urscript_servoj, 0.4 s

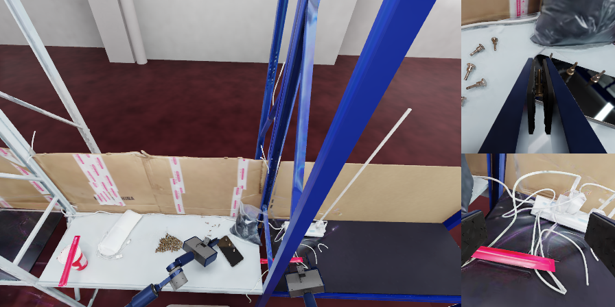R joints -138 69 119 -144 33 34 -15, 388 -400 127, 93 -1 -37, 10 -96 27, 86. L joints -93 -93 145 -99 14 48 -27, 493 -2 65, 62 -57 -54, -60 -79 15, 5. Camera -43 -56 1281, 70 -1 -71, 1 -100 2
servoj([-2.4065, 1.2127, 2.0854, -2.5211, 0.5761, 0.5860, -0.2549]) # right
rq_move(0) # right
servoj([-1.6275, -1.6282, 2.5343, -1.7333, 0.2363, 0.8379, -0.4714]) # left
rq_move(242) # left

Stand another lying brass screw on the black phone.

servoj([-1.4588, -1.6744, 2.5160, -1.6638, 0.4217, 0.5143, -0.4115]) # left
rq_move(255) # left
